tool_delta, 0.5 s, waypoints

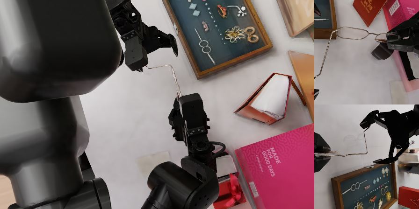R 64 1014 201, -18 66 73, 97 1 23, 8. L 10 1051 320, 46 80 -37, -88 38 -29, 104. Camera 1190, 0 98 19, 100 0 0

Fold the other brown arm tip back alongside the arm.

R500500500500500500492 L507473491500499500457
